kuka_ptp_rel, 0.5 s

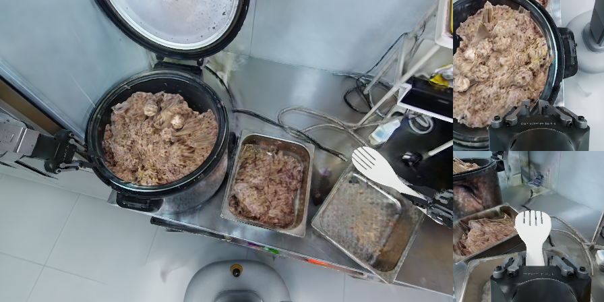R joints -149 33 105 109 57 -15 -57, 328 -433 243, 62 56 -55, 63 -77 -6, 31. L joints 71 26 -33 -101 -39 -6 73, 412 358 312, 14 -31 -94, -94 27 -23, 17. Camera 180 52 876, 40 -1 -91, -4 -100 0

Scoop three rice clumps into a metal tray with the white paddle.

R: PTP_REL {A1 9.00, A2 -21.07, A3 -6.93, A4 -2.72, A5 12.16, A6 -3.72, A7 5.18}
R: GRIP(0.0)
L: GRIP(16.1)
